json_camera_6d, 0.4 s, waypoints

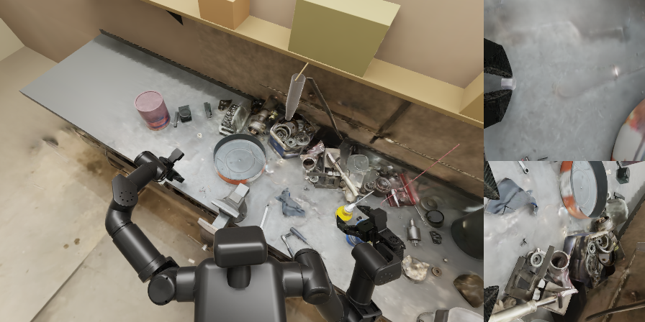R 436 205 1048, -29 -38 88, 92 -37 14, 95. L -344 96 1392, 21 27 94, 74 59 -33, 17. Camera 1302, -1 -49 -87
{"right": {"position": [0.436, 0.205, 1.048], "rotation": [-0.275, -0.848, -0.453, 0.916, -0.373, 0.144], "gripper": 0.095}, "left": {"position": [-0.344, 0.096, 1.392], "rotation": [0.642, -0.763, 0.080, 0.738, 0.586, -0.333], "gripper": 0.017}}

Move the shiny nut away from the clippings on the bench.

{"right": {"position": [0.436, 0.205, 1.048], "rotation": [-0.275, -0.848, -0.453, 0.916, -0.373, 0.144], "gripper": 0.095}, "left": {"position": [-0.362, 0.098, 1.406], "rotation": [0.641, -0.763, 0.079, 0.739, 0.586, -0.332], "gripper": 0.000}}
